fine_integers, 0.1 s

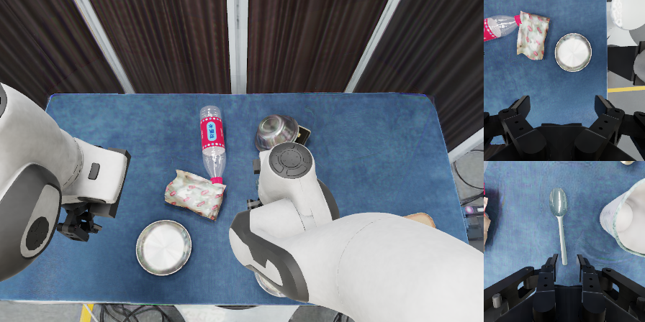R 418 -57 62, 0 0 -100, 23 -97 0, 26. L 337 257 310, 2 3 -100, -100 2 -2, 85. Camera 207 -3 886, 37 4 -93, 11 -99 0
41808,-5734,6190,31192,3556,-28,2575,33667,25673,30966,-21761,22156,38,8494

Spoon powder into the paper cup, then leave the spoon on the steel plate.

42163,-5168,5340,31108,4248,-20,2525,33667,25672,30966,-21761,22156,38,8494
